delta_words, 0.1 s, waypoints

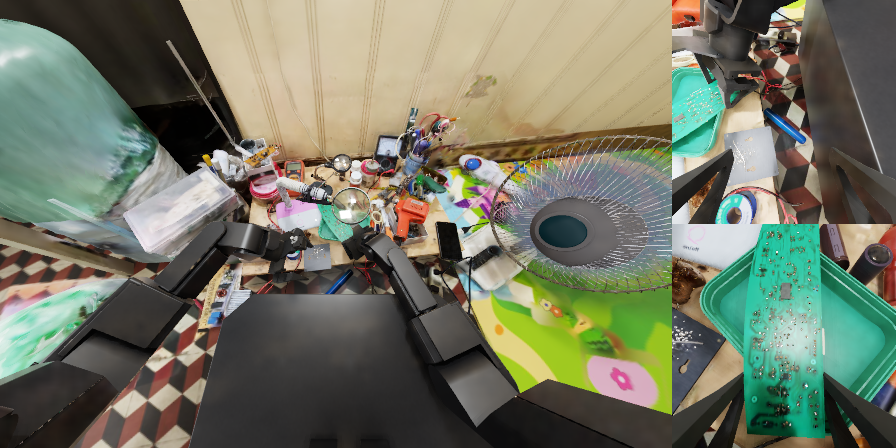R 55 616 286, -36 79 49, 81 0 58, 67. L -84 512 172, 70 71 -5, -8 0 -100, 92. Base. Camera 646, 0 87 50, 100 0 0

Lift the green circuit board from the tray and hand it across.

R right 4 up 8 tipnear 1 tipright 1 close 10 L right 0 tipaway 1 close 1 B500500500
